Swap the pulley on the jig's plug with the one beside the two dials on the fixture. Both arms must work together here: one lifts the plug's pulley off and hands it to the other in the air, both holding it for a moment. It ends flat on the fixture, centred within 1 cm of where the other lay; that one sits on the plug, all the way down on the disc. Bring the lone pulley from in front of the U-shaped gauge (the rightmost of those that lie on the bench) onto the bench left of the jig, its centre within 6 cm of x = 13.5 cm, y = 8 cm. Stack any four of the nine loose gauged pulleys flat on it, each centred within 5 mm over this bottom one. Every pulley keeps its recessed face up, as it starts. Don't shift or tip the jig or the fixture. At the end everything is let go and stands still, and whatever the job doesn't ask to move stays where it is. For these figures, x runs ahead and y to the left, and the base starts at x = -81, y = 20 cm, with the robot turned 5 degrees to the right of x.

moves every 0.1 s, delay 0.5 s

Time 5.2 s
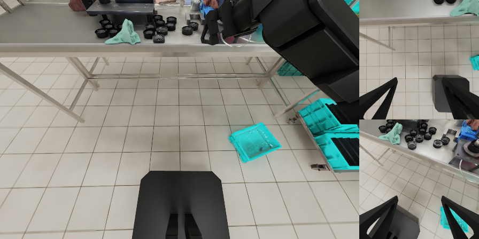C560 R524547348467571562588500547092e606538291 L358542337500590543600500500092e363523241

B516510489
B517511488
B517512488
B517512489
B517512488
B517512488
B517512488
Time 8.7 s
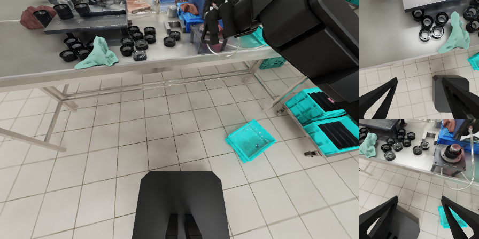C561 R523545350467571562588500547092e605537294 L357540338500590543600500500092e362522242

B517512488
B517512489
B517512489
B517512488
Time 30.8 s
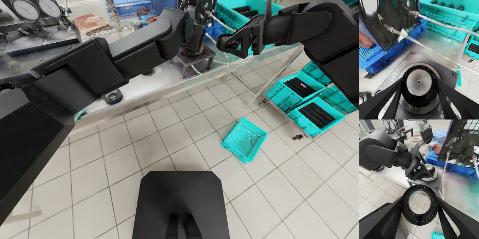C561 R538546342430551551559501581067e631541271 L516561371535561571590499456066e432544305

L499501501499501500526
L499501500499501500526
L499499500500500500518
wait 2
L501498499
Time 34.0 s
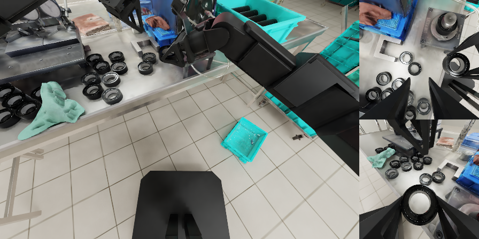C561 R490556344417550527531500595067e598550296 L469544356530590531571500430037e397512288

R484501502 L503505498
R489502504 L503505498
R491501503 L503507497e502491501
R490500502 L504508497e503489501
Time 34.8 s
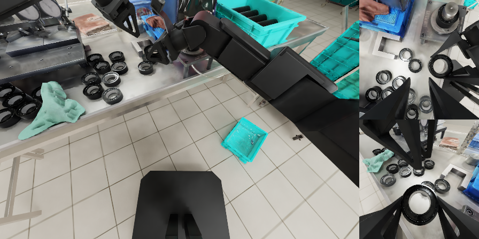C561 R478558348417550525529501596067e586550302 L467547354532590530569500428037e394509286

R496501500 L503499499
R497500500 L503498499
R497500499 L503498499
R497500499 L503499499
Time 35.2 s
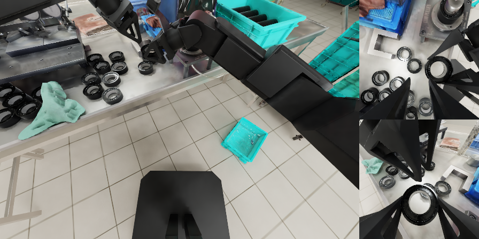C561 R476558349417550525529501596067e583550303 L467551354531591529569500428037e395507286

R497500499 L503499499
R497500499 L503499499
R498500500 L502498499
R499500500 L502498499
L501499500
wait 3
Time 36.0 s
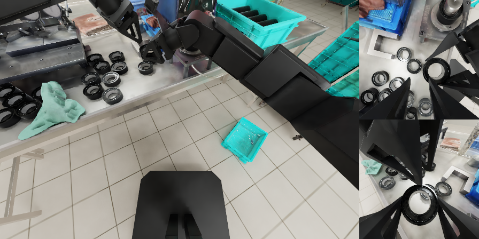C561 R474558349417550524529501596067e582550303 L467551354531591529569500428037e395507286

hold
L502501501
L503504501
L507509501
L508514501
L507515499
L505517498
L503515499
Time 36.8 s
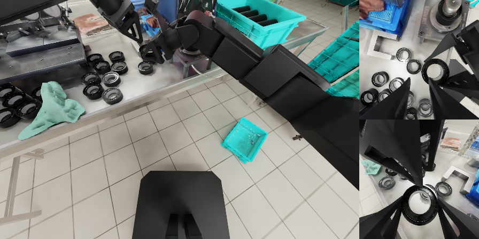C561 R474558349417550524529501596067e582550303 L468550354531590530569500427037e395507286

L504514498
L504514499e504500504
L502513499e503500503
L501511498
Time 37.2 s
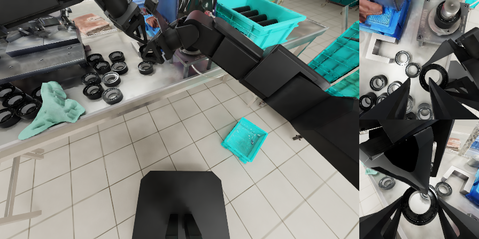C561 R474558349417550524529501596067e582550303 L471552355531590531568501427037e397508288

L503507500
L502506500
L501505499
L499505499
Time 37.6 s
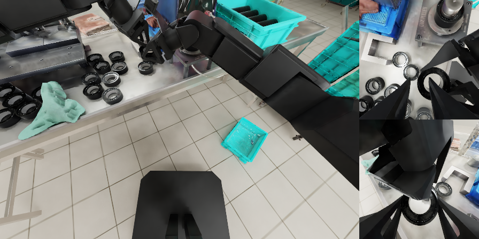C561 R474558349417550524529501596067e582550303 L473556355531590531568501427037e398509289

L498505499
L498505499
L499505499
L498505499
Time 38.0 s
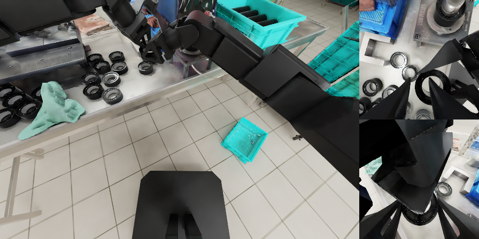C561 R474558349417550524529501596067e582550303 L474557355531590531568501427037e399509290

L498504500
L498502500
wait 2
L499500500499500500470
L499500500499500500470
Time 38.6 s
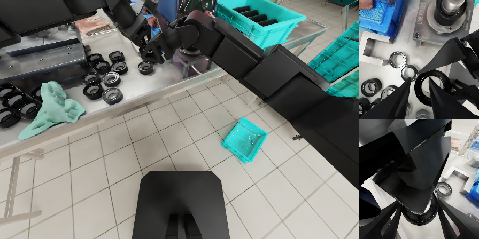C561 R474558349417550524529501596067e582550303 L474558355531590530568501427037e399509290

L500499501500500500484
L499499501500500500488
L499499500500500500488
L499500501500499500488
hold
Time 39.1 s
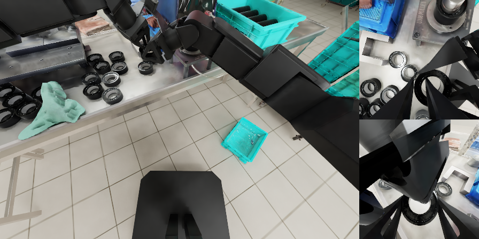C561 R474558349417550524529501596067e582550303 L474558354531590530568501427022e399509290

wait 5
R500499500500500500520
R500499500500500500520
R500499500500500500514 L500499500500500500490
L501497500500501500490
L501497501500501500490
L500497501
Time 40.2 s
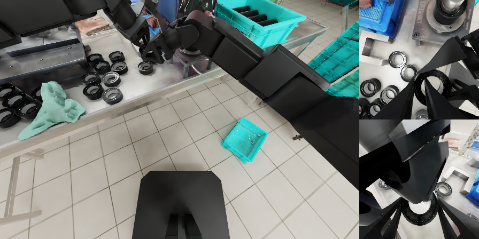C561 R474558349417550525529501596069e582550303 L474558354531590529568500427019e399509290

L501498500
R505499498 L496496501
R510498497 L491494502
R523495494 L477489507
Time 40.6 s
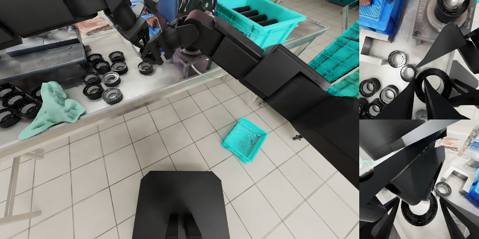C561 R474558349417550525529501596085e582549303 L474559354531591529569500427018e399510290

R535492491 L466484510501498500490
R530496497 L470486511502495500490
R528499494499502499500 L471487507502492500490
R531499488498502498500 L471487501501492500490
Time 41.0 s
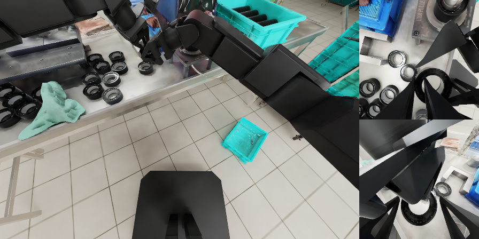C561 R474558349417550525529500596085e583549303 L474559354531591528567500426018e399509290

R533496488499502498500 L470486500502493499490
R538497492499504496500 L467486498502490499490
R536497487498504495500 L470488494501488500490
R538494485498505494500e528500484 L471487491502489500490
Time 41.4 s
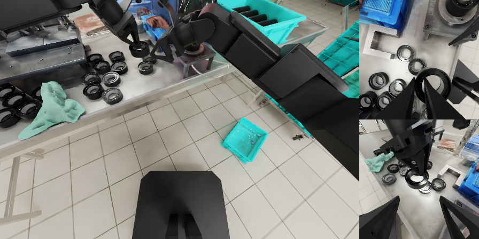C561 R483554347418551526530500596085e591548300 L465557356529591528569500428018e395508286

R525497490499503496500e518502488 L483489493502495500490
R523497489498502498500 L481489493502494500490
R532499487496504495500 L474489493502489500490
R539497489498506494500 L468487491502488500490
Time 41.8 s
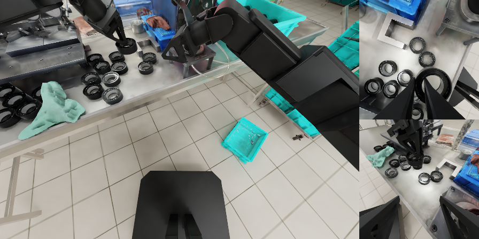C561 R494552343421555527533500594085e599548297 L452555357525591532579500439018e390507281

R529496491499504496500 L466487491502488500490
R519496491499502497500 L468487492502488500490
R516498493499502497500 L471488492502489500490
R512498496 L469488492502488500490
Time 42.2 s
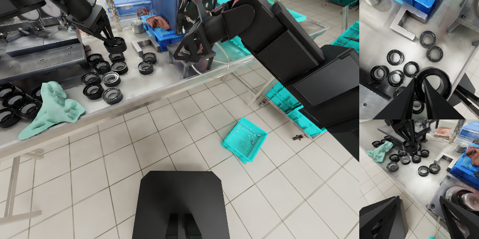C561 R504550339426561529537500593085e606547293 L443554355520592535587500450018e386507275

R507497499 L468487492502488500490
R505497499 L470487492502489500490
R505498499 L468487492502488500490
R505498500 L467488492502487501490
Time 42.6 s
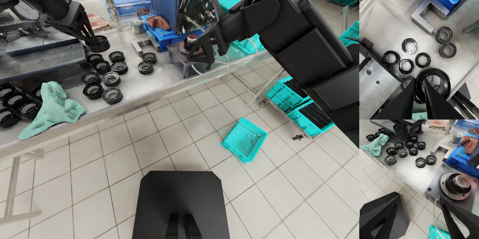C561 R514550336432566531542500591085e613545289 L429552352513592538595500468018e381506267

R505498500 L468488493503488501490
R504498500 L468488493502488500490
R503499500 L465489492502487500490
L467488494502487501490
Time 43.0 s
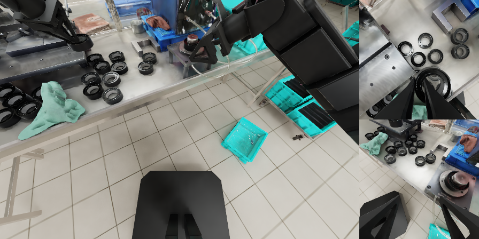C561 R515550336433567532542500591085e614544288 L416550349506592539599499486018e377506261

L463489493502486501490
L462489494502486500490
L462491493501486500490
L460493497501486500490
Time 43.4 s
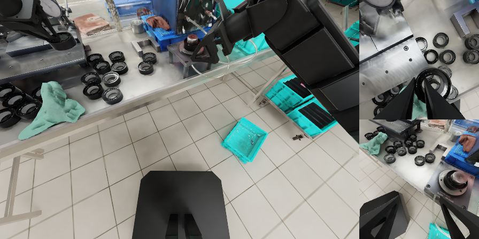C561 R516549336433567532543500590085e615544288 L404549346499592540600500504018e375505255

L460494499501487500490
L457495499501486501490
L456496500501486501490
L457497502501487500490
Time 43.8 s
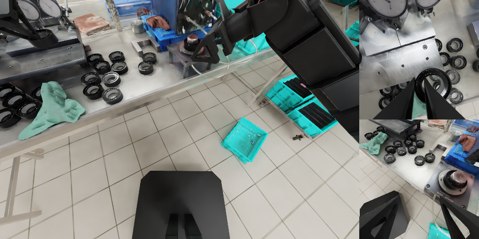C561 R516549336433567532543500590085e615544288 L391546344491591540598500522018e373505251

L457498503501487500490
L470498502501491500490
L472501504501492501490
L473502507501492501490
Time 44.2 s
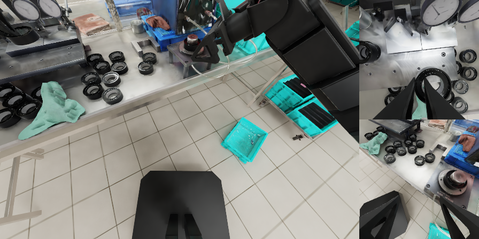C561 R516549336433567532543500590085e615544288 L377545344484591538592500538018e373505250

L471504507500491500490e505495512
L480504504499494500490e504494509
L486504505500497501490
L491502509
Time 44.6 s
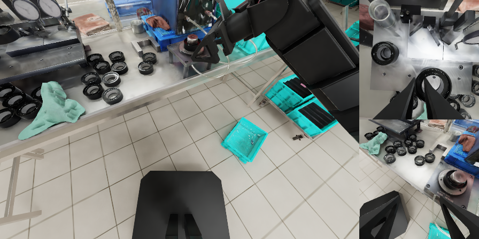C561 R516549336433567532543500590085e615544288 L362545344479591536585499553018e373505251

L494506508500499500490
Re502495500 L495507507
Re502495500 L496507506
L496505505500499500490
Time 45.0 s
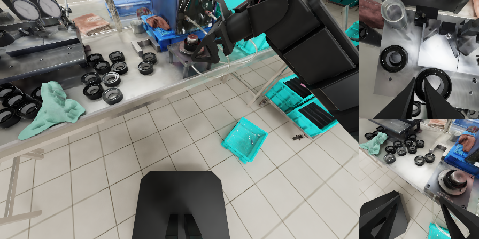C561 R516549336433567532543500590085e615544288 L352549345475591532580500561018e374504254

L497505504
L499505506
L500506506
L500504505
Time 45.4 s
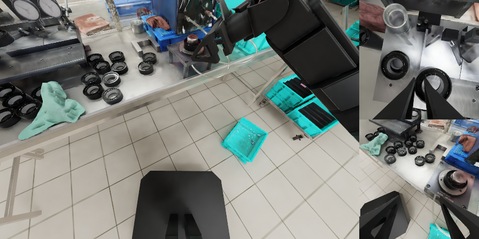C561 R516549336433567532543500590085e615543288 L349551348474591533579500561018e375504256

L501502503
L502500503
L502500503
L502500503
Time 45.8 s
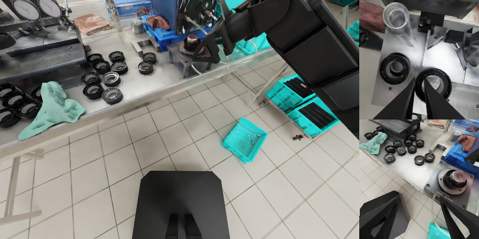C561 R516549336433567532543500590085e615543288 L348553349474591533578500562018e376505258

L502500503
L503499502
L502499501
hold
hold
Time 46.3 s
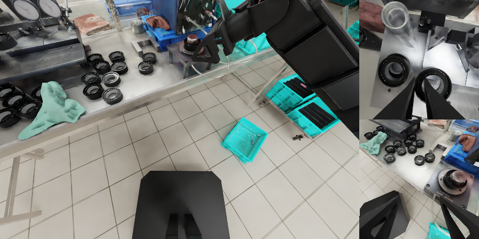C561 R516549336433567532543500590085e615543288 L347554349473591532578501562018e376505259

L500501501
L500503502
L499506504
L497509505
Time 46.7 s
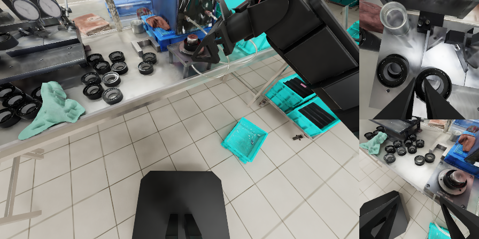C561 R516549336433567532543500590085e615543288 L348554350474591533578500562018e376505259

L496510505
L495510504
L496507503
L497504502
L497504500
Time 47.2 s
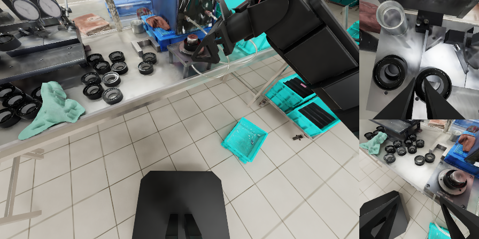C561 R516549336433567532543500590085e615543288 L348555351474591533579500561018e377506260

L498504499
L498504498
L498504498
L498504498499499500521
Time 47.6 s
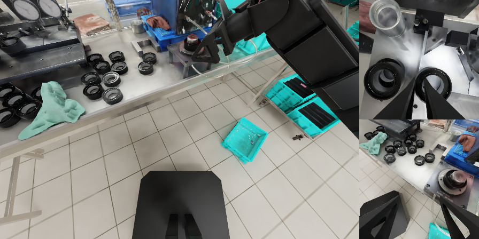C561 R516549336433567532543500590085e615543288 L347558353474591534579500562018e378507262

L498504498499499500521
L499503498499500500515
hold
hold
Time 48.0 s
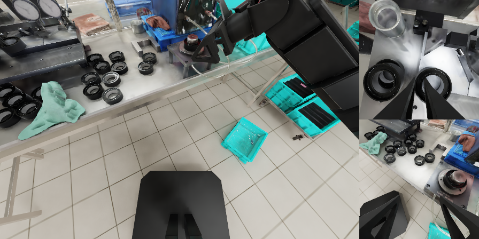C561 R516549336433567532543500590085e615543288 L347558354474590534579500562018e378507263

hold
hold
L500493500
L500487500
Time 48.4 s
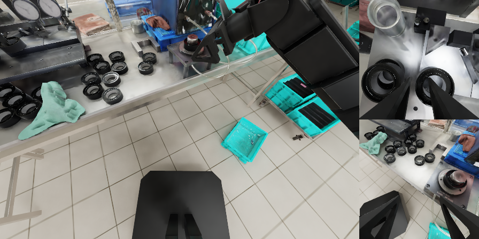C561 R516549336433567532543500590085e615543288 L347559353474591533579500562037e378507263

L500474500
L500463501
L510466499502505501500
L519475497501510501500
L531489492500515501500
L531495487501516501500
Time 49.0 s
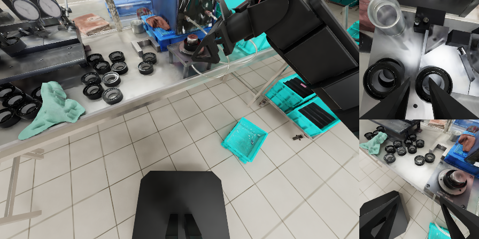C561 R516549336433567532543500590085e615543288 L347557353475591532579499562037e378506263

L525498488500513501500
L528498490500513501500
L535497490501516500500
L529497490501513500500
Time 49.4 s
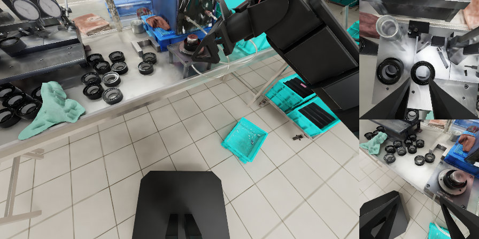C561 R516549336433567532543500590085e615543288 L353546353478591536584499555037e377503260

L526497489500513501500
L532498489500516500500
L527497489501512500500
L527498493501509501500
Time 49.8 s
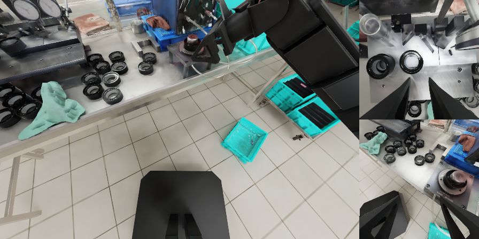C561 R516549336433567532543500590085e615543288 L364546350484591539593500538037e374503254

L533500496501510500500
L532500498501510500500
L531502504502505501540
L533504511502502501540
